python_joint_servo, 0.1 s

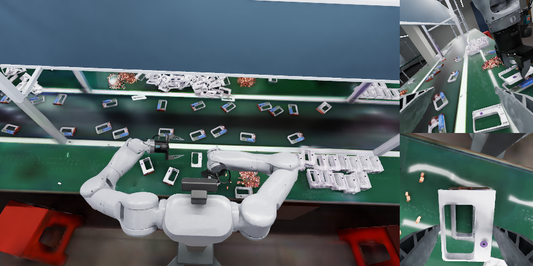R joints -18 -50 -14 -112 -32 -25 70, 292 -83 61, 0 0 -100, -25 97 0, 63. L joints 57 -34 -36 -81 -37 -34 -53, 414 97 183, 14 -97 -21, -91 -4 -42, 82. Camera -147 10 1258, 52 -1 -85, 3 -100 3
right.servo_j([-0.310, -0.876, -0.246, -1.960, -0.556, -0.442, 1.222])
right.gripper.move(0.063)
left.servo_j([0.994, -0.601, -0.627, -1.415, -0.648, -0.588, -0.927])
left.gripper.move(0.082)

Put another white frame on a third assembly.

right.servo_j([-0.326, -0.909, -0.275, -1.907, -0.594, -0.437, 1.180])
right.gripper.move(0.052)
left.gripper.move(0.083)
